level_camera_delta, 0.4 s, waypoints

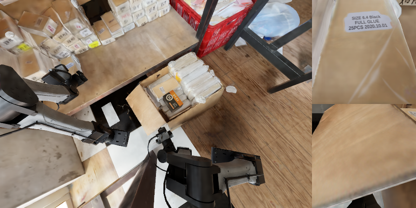R -36 646 37, -42 30 86, 89 -4 45, 0. L -565 528 340, -44 51 74, 86 0 51, 94. Camera 777, -8 96 27, 100 9 0

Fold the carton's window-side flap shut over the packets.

R485431495503484505500 L496508509502503500459
